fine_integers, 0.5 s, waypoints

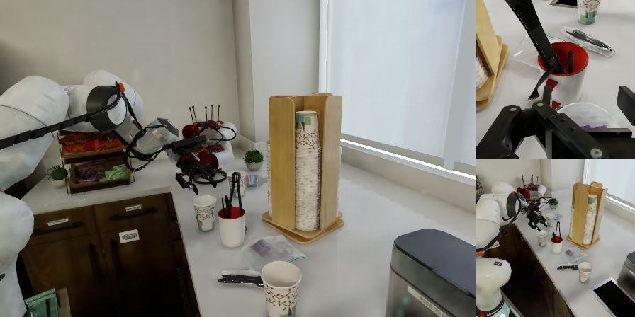R 563 250 164, 6 -88 -48, -100 -4 -4, 70. Camera 154 -568 527, 54 80 -28, 82 -57 -6
56252,25005,16375,15975,-15608,9877,7049

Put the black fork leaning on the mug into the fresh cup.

57835,23483,17988,15134,-21951,10350,2017
